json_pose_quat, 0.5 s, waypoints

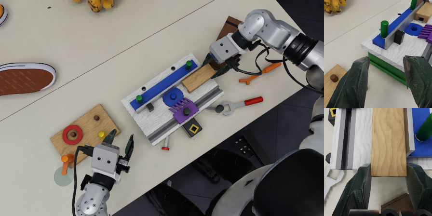R 309 -145 92, 1 67 -74, 100 -1 0, 36. L 294 142 137, 55 -77 -33, -81 -58 0, 38. Camera 164 128 771, 20 -15 -97, -59 -81 1
{"right": {"position": [0.309, -0.145, 0.092], "rotation": [0.251, -0.662, -0.658, -0.256], "gripper": 0.036}, "left": {"position": [0.294, 0.142, 0.137], "rotation": [0.264, 0.728, -0.371, 0.513], "gripper": 0.038}}

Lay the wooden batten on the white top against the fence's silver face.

{"right": {"position": [0.309, -0.146, 0.091], "rotation": [0.249, -0.664, -0.658, -0.253], "gripper": 0.050}, "left": {"rotation": [0.264, 0.727, -0.372, 0.514]}}
